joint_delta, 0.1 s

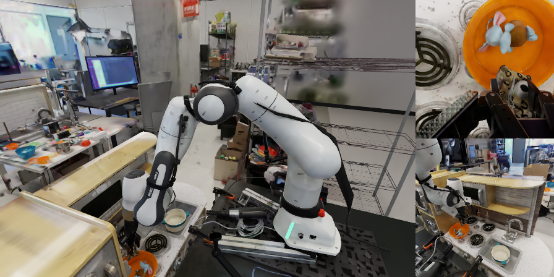R joints 15 53 7 -110 -1 169 17, 565 248 132, 7 14 -99, -2 99 14, 36. Camera 40 661 894, 39 -82 -42, -90 -43 0

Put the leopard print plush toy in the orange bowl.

R513502493505505498516464
